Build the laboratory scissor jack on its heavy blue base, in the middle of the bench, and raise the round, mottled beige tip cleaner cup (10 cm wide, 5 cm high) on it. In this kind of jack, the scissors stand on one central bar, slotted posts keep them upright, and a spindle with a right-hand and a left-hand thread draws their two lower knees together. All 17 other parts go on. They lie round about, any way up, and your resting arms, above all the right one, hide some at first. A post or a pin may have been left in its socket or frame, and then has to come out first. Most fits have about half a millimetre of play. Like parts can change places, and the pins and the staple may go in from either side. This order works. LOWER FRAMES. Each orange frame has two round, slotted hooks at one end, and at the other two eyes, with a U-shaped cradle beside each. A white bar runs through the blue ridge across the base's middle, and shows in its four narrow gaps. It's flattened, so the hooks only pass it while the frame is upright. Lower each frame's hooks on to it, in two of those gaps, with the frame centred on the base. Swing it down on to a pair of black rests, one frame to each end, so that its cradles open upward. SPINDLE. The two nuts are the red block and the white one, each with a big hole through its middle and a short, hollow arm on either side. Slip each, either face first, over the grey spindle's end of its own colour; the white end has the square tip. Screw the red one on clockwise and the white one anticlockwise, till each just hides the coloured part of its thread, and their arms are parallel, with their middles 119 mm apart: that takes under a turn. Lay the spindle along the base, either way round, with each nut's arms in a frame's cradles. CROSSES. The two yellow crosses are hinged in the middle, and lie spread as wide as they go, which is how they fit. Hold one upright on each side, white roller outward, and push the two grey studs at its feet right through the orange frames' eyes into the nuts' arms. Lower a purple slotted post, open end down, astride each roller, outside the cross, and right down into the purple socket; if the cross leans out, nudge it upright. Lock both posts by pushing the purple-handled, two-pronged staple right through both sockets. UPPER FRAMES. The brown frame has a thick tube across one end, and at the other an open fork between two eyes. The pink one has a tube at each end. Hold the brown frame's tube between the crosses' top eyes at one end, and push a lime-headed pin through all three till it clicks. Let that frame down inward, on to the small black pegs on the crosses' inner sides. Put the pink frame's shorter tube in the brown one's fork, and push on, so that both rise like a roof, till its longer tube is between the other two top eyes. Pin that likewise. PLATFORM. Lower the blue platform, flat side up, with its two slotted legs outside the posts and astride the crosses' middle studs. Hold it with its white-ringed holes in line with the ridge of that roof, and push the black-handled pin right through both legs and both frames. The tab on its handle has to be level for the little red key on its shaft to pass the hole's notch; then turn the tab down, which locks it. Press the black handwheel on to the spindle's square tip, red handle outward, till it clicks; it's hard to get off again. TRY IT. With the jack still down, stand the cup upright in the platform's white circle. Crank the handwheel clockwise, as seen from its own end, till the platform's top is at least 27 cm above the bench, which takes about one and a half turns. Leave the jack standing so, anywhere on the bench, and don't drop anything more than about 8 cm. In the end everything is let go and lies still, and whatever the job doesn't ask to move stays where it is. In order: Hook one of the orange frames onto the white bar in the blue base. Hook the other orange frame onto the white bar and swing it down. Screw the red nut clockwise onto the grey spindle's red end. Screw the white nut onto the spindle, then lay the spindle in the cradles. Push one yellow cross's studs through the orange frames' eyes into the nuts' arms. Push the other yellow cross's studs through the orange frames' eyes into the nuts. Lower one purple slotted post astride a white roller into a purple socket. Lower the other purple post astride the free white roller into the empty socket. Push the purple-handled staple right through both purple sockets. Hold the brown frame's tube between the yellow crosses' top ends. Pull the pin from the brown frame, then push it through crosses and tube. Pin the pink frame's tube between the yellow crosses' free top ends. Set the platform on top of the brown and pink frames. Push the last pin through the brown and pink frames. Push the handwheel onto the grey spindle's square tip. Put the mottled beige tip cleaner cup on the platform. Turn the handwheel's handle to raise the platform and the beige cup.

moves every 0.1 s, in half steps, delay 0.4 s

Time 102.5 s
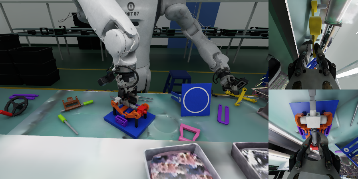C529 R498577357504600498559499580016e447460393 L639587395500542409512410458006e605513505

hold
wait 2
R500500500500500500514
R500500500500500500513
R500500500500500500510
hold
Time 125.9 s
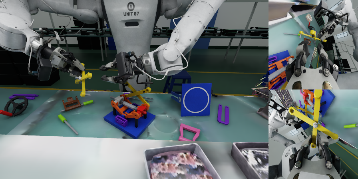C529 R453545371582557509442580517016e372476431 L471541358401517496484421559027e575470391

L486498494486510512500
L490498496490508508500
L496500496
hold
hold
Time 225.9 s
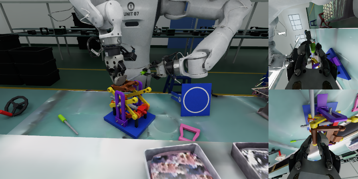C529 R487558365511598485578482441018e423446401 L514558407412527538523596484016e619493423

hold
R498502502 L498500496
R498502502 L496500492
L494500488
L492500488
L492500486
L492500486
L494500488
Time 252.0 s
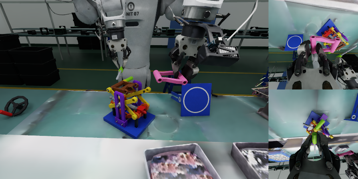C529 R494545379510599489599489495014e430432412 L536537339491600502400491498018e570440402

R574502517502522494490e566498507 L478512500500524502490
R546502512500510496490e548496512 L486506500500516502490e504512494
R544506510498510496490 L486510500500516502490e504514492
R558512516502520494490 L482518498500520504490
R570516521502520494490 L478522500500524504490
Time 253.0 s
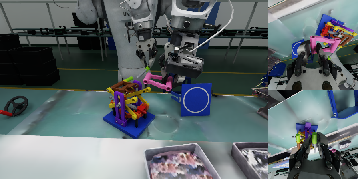C529 R521546386515598487592481465014e455432414 L529542339489599505406488531018e567445398

R538520516502510496490e516534476 L486526500500514502490
R546526516502514494490e516546466 L484534498500520502490
R548530528506512494490 L482536502500518502490e498532486
R540524522504510496490 L486530500500514502490e502526488
R526514514502506498490e504538474 L488518502502508504490
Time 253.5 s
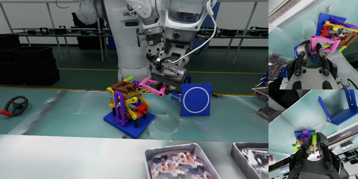C529 R533551388517597485585477452014e461439410 L525548338489599506413487547018e565450395

R512510502e486540464 L486512506
R506510498504504496490 L482508508500504502490
R502508494 L482508512
R498506492 L486508512
R498504492e480530474 L486506510
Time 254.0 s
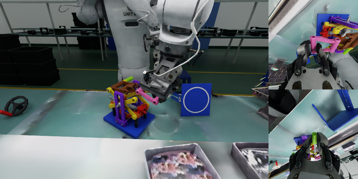C529 R540557391519597486580476445014e464447404 L522555338488599507418486556018e564455393

R500504492502502500490e478536470 L486506510
R504506500 L486506510500502500490
R502504498502502498490 L488506510
R502502498 L492504506
Re490518488 L496500504
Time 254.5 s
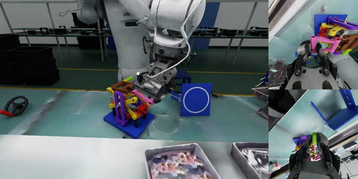C529 R540558389519597486579476443014e461452400 L519557340488599507419486557018e562455393

Re490518488 L496500502
R504500504 L496500502
hold
hold
hold
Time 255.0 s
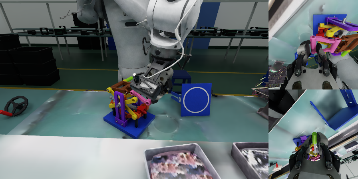C529 R540559388520597486578476442014e459456397 L518557341488599507419486558018e562455393

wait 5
R500502500498500502490 L500502506
R502502500494498504490 L498504510
L500502506
Re492520488 L500498502
Re488526484 L500498500
R502502504 L494498502
L492498504
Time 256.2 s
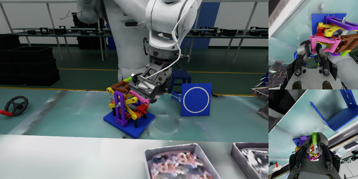C529 R540559389519597485579476443014e459457397 L517558343488599508420486558018e562455393

L490500506
L488500508
Re490522488 L492498506
Re488522488 L492498504502502502490
L490500506502502504490
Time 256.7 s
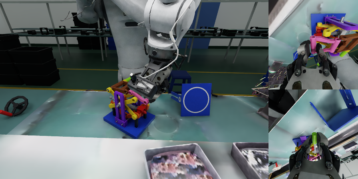C529 R540559389519597484579476443014e459460396 L516558344488599507419486557018e561454393

L488500506502500504490
L492500506
L492500506510500514490
L490498506518500526490
L490500504518500528490
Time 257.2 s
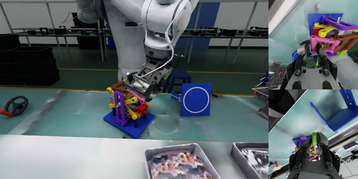C529 R540559389519597484579476443014e458462394 L513558345486599509420484558018e562455393

L490500504516500526490
Re494512494 L490500504512500520490
Re494512494 L492500502512500516490
L488498506512500516490
L488500504512498518490e518538496
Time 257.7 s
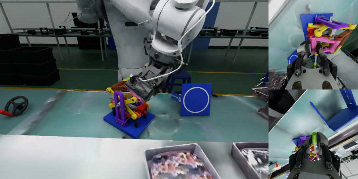C529 R540559389519597484579476444014e457463394 L510558347469593521426462555018e566461391

L492500504508500514490e516530496
L498502500504500506490
hold
hold
hold
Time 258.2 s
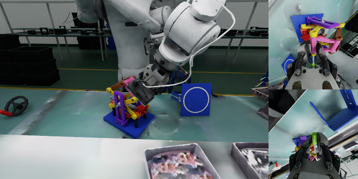C529 R540559389519597484579476444014e457464394 L508557349456585530432447550018e569467390

hold
R496498496
R492498492502500498490
R490498490
R490500488
R492502490
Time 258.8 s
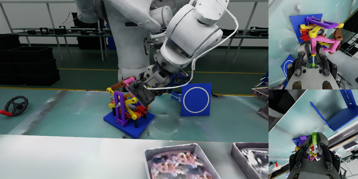C529 R540559388519597484579476444014e456464393 L508558348456585530432447550018e570469390

R490504490
R490502488
R490502488
R490502488
R490502488
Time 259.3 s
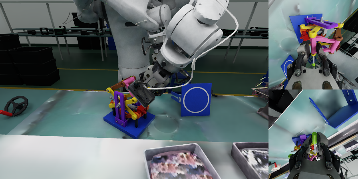C529 R538558386520597485579475443014e453464393 L508558348456585531432447550018e569469390

R490502488
R490502488
R490502486
R490502488
R490502486
